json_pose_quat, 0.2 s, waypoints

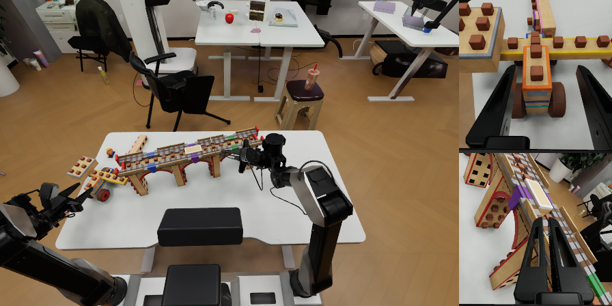R 375 -61 227, 28 96 -5, 80 -20 56, 5. L 314 465 119, 92 -31 -25, -33 -95 -1, 53. Camera -86 -54 804, 62 -4 -78, -4 -100 1
{"right": {"position": [0.375, -0.061, 0.227], "rotation": [0.234, -0.426, -0.588, -0.647], "gripper": 0.005}, "left": {"position": [0.314, 0.465, 0.119], "rotation": [0.097, 0.780, -0.134, 0.604], "gripper": 0.053}}

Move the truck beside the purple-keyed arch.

{"right": {"rotation": [0.234, -0.427, -0.588, -0.647]}, "left": {"position": [0.316, 0.469, 0.108], "rotation": [0.095, 0.781, -0.132, 0.603]}}
